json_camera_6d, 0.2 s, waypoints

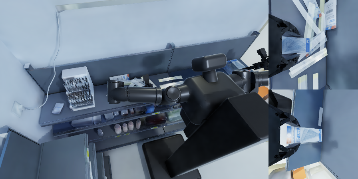R 1011 -184 1260, -16 11 98, 95 -24 18, 76. L 92 25 1259, -11 9 99, 98 -18 12, 85. Camera 1027, 0 -60 -80
{"right": {"position": [1.011, -0.184, 1.260], "rotation": [-0.253, -0.965, 0.072, 0.955, -0.237, 0.179], "gripper": 0.076}, "left": {"position": [0.092, 0.025, 1.259], "rotation": [-0.188, -0.979, 0.073, 0.976, -0.179, 0.122], "gripper": 0.085}}

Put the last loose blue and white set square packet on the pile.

{"right": {"position": [1.012, -0.183, 1.260], "rotation": [-0.254, -0.965, 0.072, 0.955, -0.238, 0.177], "gripper": 0.063}, "left": {"position": [0.093, 0.027, 1.261], "rotation": [-0.185, -0.980, 0.077, 0.977, -0.174, 0.126], "gripper": 0.086}}
